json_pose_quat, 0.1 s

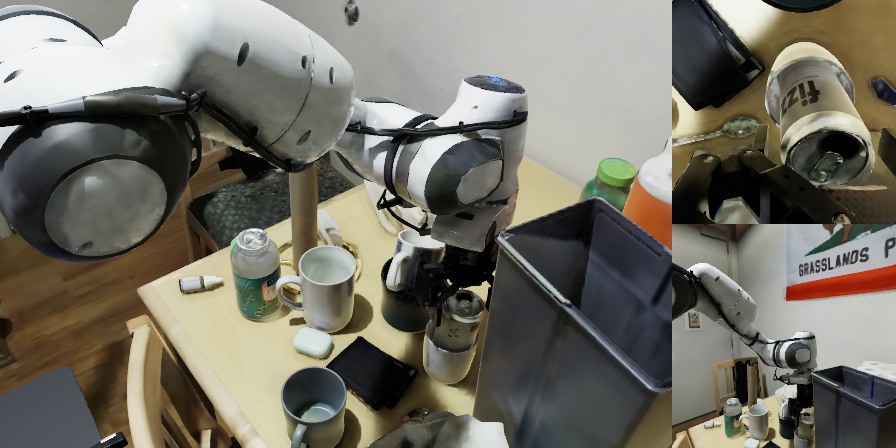R 684 -64 127, -7 -12 -99, 94 -35 -2, 78. Camera 208 -417 782, 44 62 -65, 81 -58 0
{"arm": {"position": [0.684, -0.064, 0.127], "rotation": [0.028, 0.820, 0.569, -0.062], "gripper": 0.078}}

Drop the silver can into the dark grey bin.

{"arm": {"position": [0.683, -0.064, 0.125], "rotation": [0.036, 0.819, 0.571, -0.055]}}
